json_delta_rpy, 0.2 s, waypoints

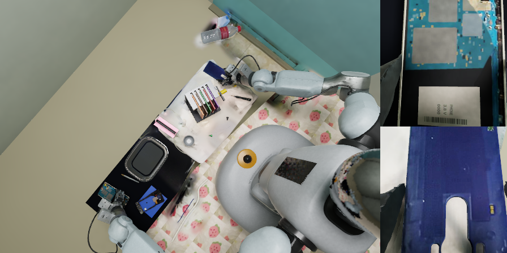R 485 -293 9, 65 7 -76, 10 -100 -1, 74. L 513 583 47, 49 4 -87, 11 -99 2, 77. Camera 347 147 1286, 7 -8 -99, -78 -63 0

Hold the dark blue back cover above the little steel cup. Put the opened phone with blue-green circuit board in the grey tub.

{"right": {"grip": 0.36}, "left": {"position": {"x": -0.2, "y": -29.3, "z": 11.3}, "rotation": {"roll": -0.3, "pitch": -0.3, "yaw": -10.0}, "grip": 0.40}}
